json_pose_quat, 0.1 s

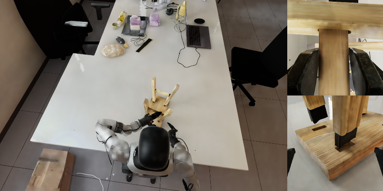R 231 -80 60, 79 60 -9, 60 -80 -2, 77. L 277 -43 160, 56 -83 3, 18 9 -98, 26. Camera -146 40 1057, 52 3 -86, 9 -100 3
{"right": {"position": [0.231, -0.080, 0.060], "rotation": [0.220, -0.702, -0.231, -0.637], "gripper": 0.077}, "left": {"position": [0.277, -0.043, 0.160], "rotation": [0.280, -0.138, 0.683, -0.661], "gripper": 0.026}}

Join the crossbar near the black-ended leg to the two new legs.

{"right": {"gripper": 0.078}, "left": {"position": [0.277, -0.044, 0.154], "rotation": [0.281, -0.135, 0.684, -0.659], "gripper": 0.000}}
